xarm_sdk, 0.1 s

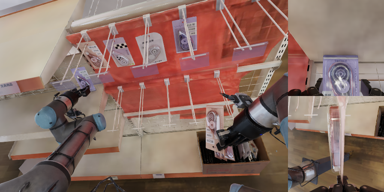R 202 -104 886, -11 50 -86, 12 -85 -51, 3. L 578 515 871, 88 1 -48, 0 100 2, 70. Camera -1 -4 1478, 59 21 -78, 1 -97 -26
right.set_servo_cartesian([201.5, -104.4, 886.2, -149.2, 2.0, 9.1])
right.set_gripper_position(25)
left.set_servo_cartesian([578.0, 515.1, 870.9, 178.1, 61.1, 178.4])
left.set_gripper_position(679)

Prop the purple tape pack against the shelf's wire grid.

right.set_servo_cartesian([201.8, -104.7, 886.6, -149.2, 2.2, 8.9])
right.set_gripper_position(2)
left.set_servo_cartesian([577.2, 511.7, 871.7, 177.3, 61.1, 177.3])
left.set_gripper_position(685)
